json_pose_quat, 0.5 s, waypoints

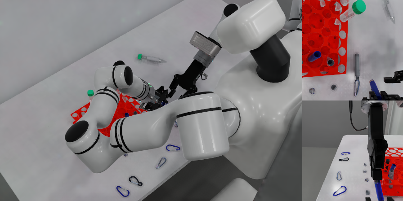R 290 -41 100, 0 82 -57, 100 0 0, 32. L 292 16 119, 0 -54 -84, 0 -84 54, 13. Camera -217 565 1118, 43 -42 -80, -70 -72 0
{"right": {"position": [0.290, -0.041, 0.100], "rotation": [0.327, -0.627, -0.627, -0.325], "gripper": 0.032}, "left": {"position": [0.292, 0.016, 0.119], "rotation": [0.281, 0.960, 0.000, 0.003], "gripper": 0.013}}

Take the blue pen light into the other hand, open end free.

{"right": {"position": [0.290, -0.039, 0.100], "rotation": [0.328, -0.628, -0.625, -0.326], "gripper": 0.033}, "left": {"position": [0.288, -0.019, 0.123], "rotation": [0.300, 0.954, 0.001, 0.000], "gripper": 0.000}}
